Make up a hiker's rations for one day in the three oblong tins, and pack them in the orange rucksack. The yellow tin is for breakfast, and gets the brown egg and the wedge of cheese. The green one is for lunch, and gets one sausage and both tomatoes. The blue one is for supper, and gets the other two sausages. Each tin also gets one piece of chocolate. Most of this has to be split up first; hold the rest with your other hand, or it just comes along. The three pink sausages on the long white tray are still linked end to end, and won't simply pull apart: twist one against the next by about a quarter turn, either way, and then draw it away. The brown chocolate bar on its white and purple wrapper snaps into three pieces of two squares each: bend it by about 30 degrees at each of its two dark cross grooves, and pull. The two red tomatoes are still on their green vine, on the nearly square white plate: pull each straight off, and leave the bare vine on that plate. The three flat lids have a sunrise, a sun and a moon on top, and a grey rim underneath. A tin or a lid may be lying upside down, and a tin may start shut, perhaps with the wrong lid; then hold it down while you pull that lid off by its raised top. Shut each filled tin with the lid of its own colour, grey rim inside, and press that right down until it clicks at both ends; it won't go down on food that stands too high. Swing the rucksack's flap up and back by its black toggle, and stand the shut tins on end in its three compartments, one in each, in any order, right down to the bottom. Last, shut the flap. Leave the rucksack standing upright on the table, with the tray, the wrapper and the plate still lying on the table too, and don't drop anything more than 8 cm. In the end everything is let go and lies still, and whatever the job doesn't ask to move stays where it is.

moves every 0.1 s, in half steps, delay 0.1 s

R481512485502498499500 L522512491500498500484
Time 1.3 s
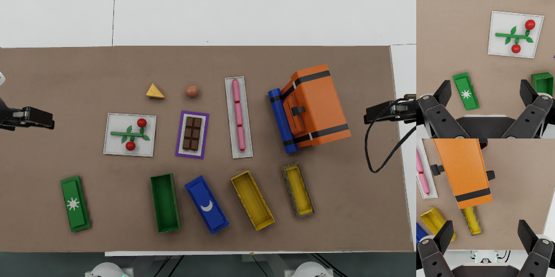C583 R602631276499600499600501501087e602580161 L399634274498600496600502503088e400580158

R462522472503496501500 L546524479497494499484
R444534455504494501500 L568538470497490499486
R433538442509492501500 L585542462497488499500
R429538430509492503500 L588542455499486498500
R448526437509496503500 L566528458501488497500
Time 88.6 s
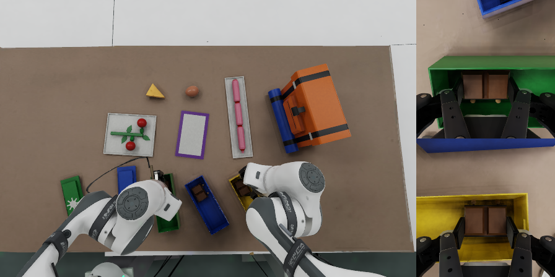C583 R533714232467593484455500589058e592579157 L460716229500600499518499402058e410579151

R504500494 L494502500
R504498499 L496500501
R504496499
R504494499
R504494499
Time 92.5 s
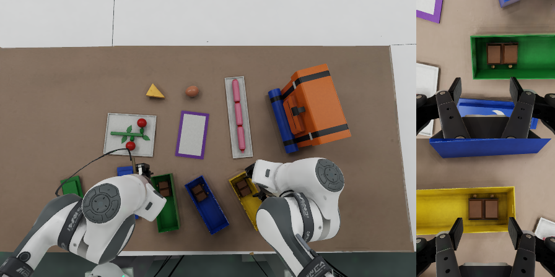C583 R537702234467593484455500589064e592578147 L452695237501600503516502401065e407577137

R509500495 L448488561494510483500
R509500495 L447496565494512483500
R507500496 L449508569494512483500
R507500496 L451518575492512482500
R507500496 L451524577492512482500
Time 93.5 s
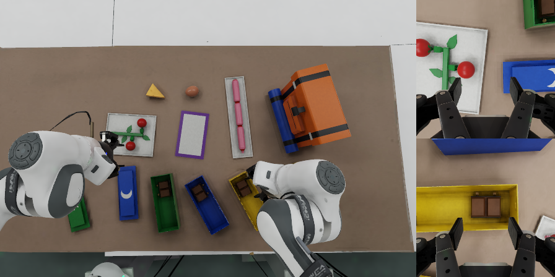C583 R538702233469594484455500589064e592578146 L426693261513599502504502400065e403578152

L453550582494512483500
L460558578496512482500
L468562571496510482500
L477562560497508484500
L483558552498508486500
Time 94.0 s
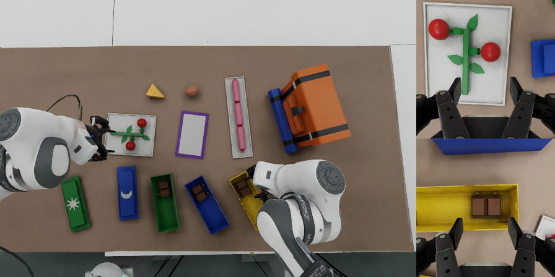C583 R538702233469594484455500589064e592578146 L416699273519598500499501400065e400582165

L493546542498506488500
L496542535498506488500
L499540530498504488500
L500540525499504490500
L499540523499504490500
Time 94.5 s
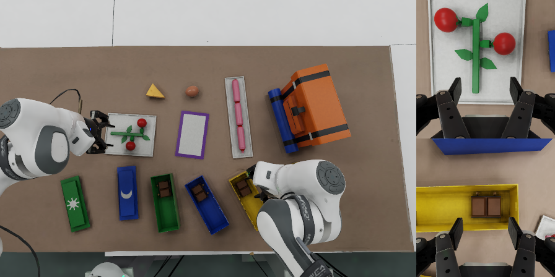C583 R538702233469594484455500589064e592578146 L414704278522598499496500400065e399585172

L499540523499504490500
L500540525499502490500
L500540525499502490500
L501536523501502489500
L502532518501502491500
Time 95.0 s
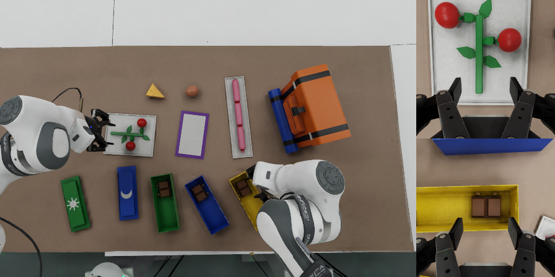C583 R538702233469594484455500589064e592578146 L413707279523597498495499400065e398586175

L503528516501502491500
L503524516501502491500
L504524513499502492500
L504524513499502492500
L502524512
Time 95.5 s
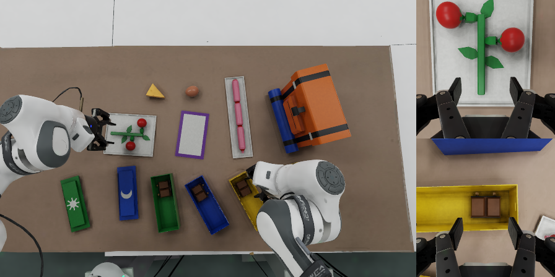C583 R538702233469594484455500589064e592578146 L413708280524597498495499400065e398587176

L501518510
L501508508
hold
L502494499
L501494496
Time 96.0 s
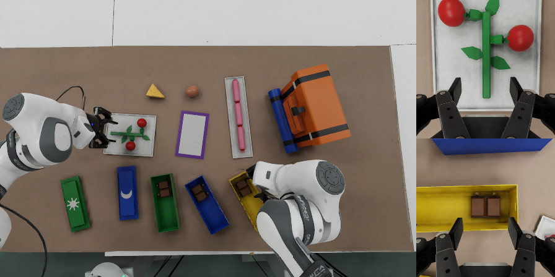C583 R538702233469594484455500589064e592578146 L413711282527596498494499400065e398589180

L500496494
L500496494
L500496494
L500496494
L500496494
L500496494
L500496494
L500496494
L502496493
L502498493
L500500494
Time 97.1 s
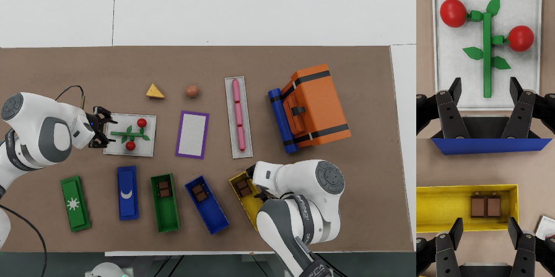C583 R538702233469594484455500589064e592578146 L413711282527596498494499400065e398589179

L500500494
hold
hold
hold
hold
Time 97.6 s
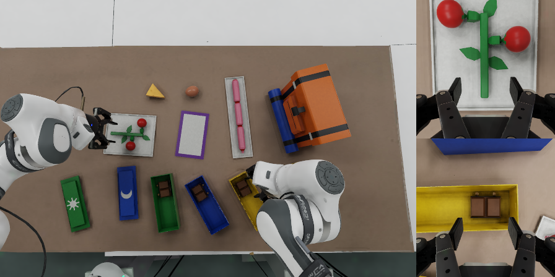C583 R538702233469594484455500589064e592578146 L413710281527596497494499400065e398588179

hold
L503510503503498501471
L505516503503498501471
L508520504503498501473
L510522505503498501491
L511524507
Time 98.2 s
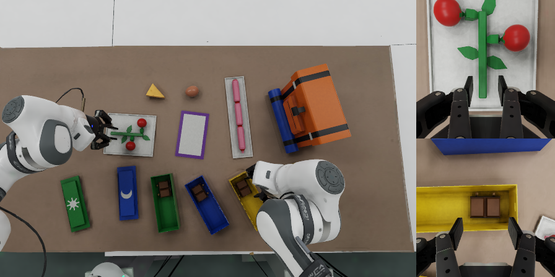C583 R538702233469594484455500589064e592578146 L413712280526596498494499400036e398588179

L513526508
L514528510
L513524513
L511520515
L509518516
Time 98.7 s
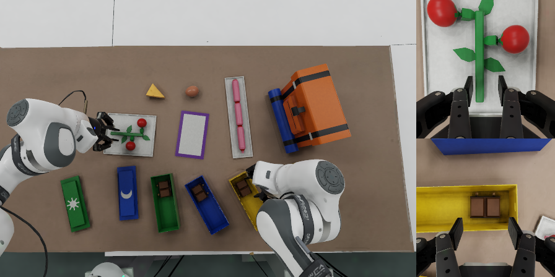C583 R538702233469594484455500589064e592578146 L414714279526597498494500400036e398588179

L509518516
L509518516
L509516514
L506510513
L503504510
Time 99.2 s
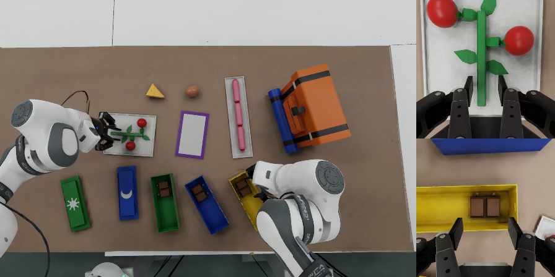C583 R538702233469594484455500589064e592578146 L414716280526597499494500400036e398589180

L501498510
L500494506
L499496503
hold
hold
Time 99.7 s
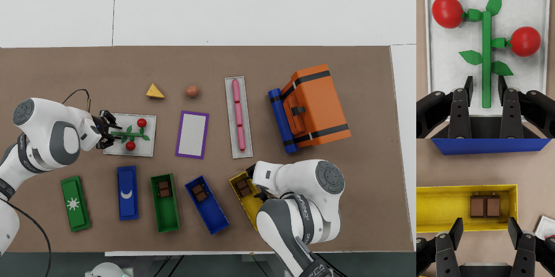C583 R538702233469594484455500589064e592578146 L415716282526597499495501400036e398590181

hold
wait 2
R500498500500500500493 L499500498498500501464
R500498500500500500493 L499500498500500500464
R500500500500500500493 L497498499500500500467
R501500497 L498498501500500500484
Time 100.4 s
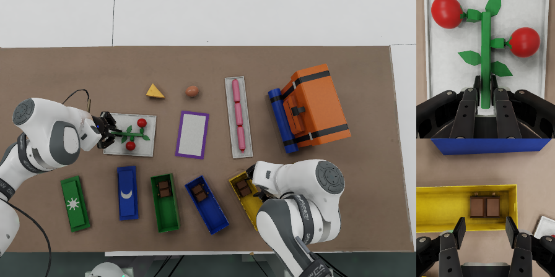C583 R538702233469594484455500589058e592578146 L415716282526597499495500400014e398590181

L498498501500500500489
L498498501500500500489
L498498501500500500489
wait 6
L497498499
L497496499
L501478497500504500490
L503460497500508500490
L514434491501518502490
L522414483501530502490
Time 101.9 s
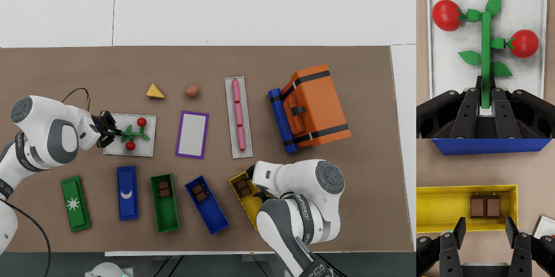C583 R538702233469594484455500589057e592578146 L415714282527596498494499400012e398589180

L519426481503528503490
R498498501 L531430473504536505490
R496496501 L541438466504544505490
R496496501 L536454467504540505490
R478482511498498501500 L545456464504542505490
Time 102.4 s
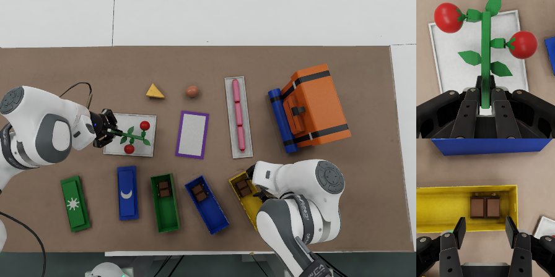C583 R538702233469594484455500589057e592578146 L422701279528596493477500403012e399587176

R462468519 L552458460504546505490
R461466521 L545466464502540508490
R447458530498498501500 L546468466504538507490
R438454535498498501500 L544470467504540507490
R427450542496496501500 L547472464504542505490
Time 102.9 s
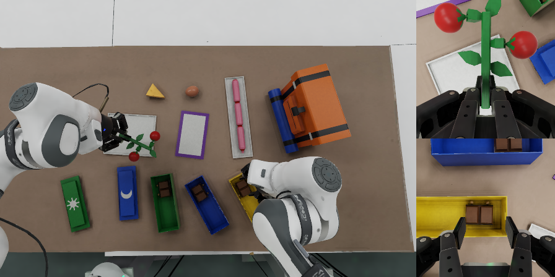C583 R532696234467593484453499588057e592578147 L432695274526596487456500410012e401585172

R422448546496496499500 L549472463504542505490
R424450550495496497500 L552472464504542505490
R422452552495496497500 L552474464504542507490
R445470543 L535480472504534507490
R443470544495498497500 L535482472504532507490
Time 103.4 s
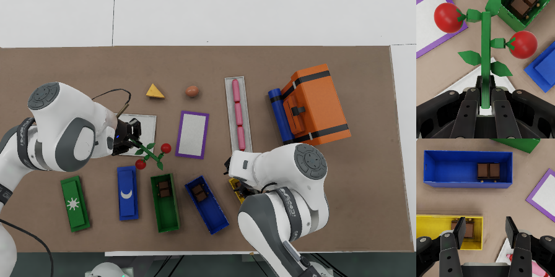C583 R518686240465592482450498586057e592578152 L442691269522596482437500422012e404584171

R441470544497496497500 L536482469504534505490
R429462548497496497500 L546480466504538505490
R444470541 L533482473506530504490
R438472543497498497500 L530484476506528504490
R434474544497498497500 L526486477506526504490
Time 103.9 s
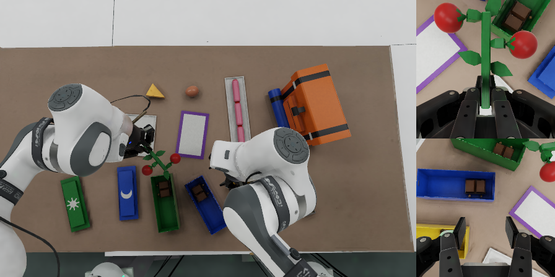C583 R507679244464591479447498585057e591580160 L451688264519596479426500433012e406584170

R423470548497498497500 L527486474504526505490
R438480541 L519488479504520507490
R437490539497500499500 L508490487504516507490
R441500538497500499500 L498492492506512506490
R442504535 L494494494506508504490
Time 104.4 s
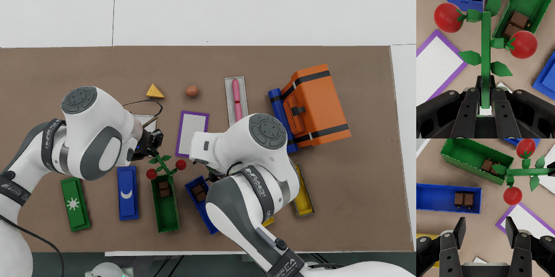C583 R495674248463590477444499583057e589584169 L456687261517596477420500440012e407584169

R446504534499500496500 L492496494506508504490
R457504531 L492496494506508504490
R467508527 L494496494504506505490
R474512525500502494500 L496498493503504503490
R478514524 L498500492
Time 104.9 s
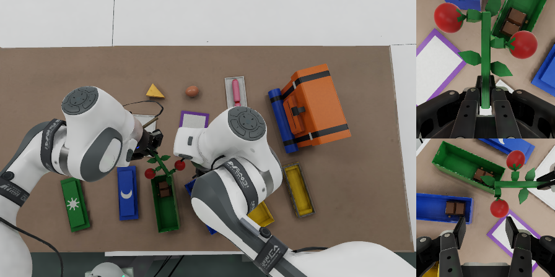C583 R486675249463589475443499582057e587587176 L456686262515596479418500442012e407584169

R480514521501502496500 L498502492
R481512521 L497504497
R482512523
R483512524503502495500
R485510524503504495500 L499502504
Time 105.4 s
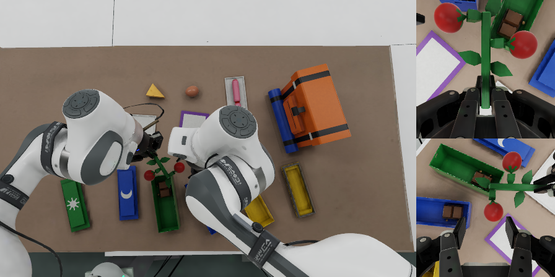C583 R483677249463589474442499581057e586589179 L456686260514597478418499443012e407583168

R489510525503504495500 L499500504
R493508525503504495500
R495506525503504495500
R497506524503504495500
R497504524503504495500
